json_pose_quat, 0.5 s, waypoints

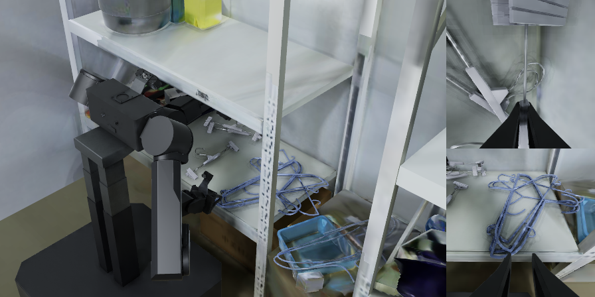R 194 -213 112, 91 2 -41, 2 -100 0, 23. L 662 147 67, 55 -3 -83, 83 -8 55, 8. Camera -833 -1286 1410, 57 57 -59, 71 -70 0
{"right": {"position": [0.194, -0.213, 0.112], "rotation": [0.005, -0.841, -0.008, -0.542], "gripper": 0.023}, "left": {"position": [0.662, 0.147, 0.067], "rotation": [0.206, 0.705, 0.648, 0.202], "gripper": 0.008}}

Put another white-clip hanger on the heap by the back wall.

{"right": {"rotation": [0.006, -0.840, -0.008, -0.542], "gripper": 0.024}, "left": {"position": [0.664, 0.148, 0.045], "rotation": [0.204, 0.706, 0.649, 0.198], "gripper": 0.000}}
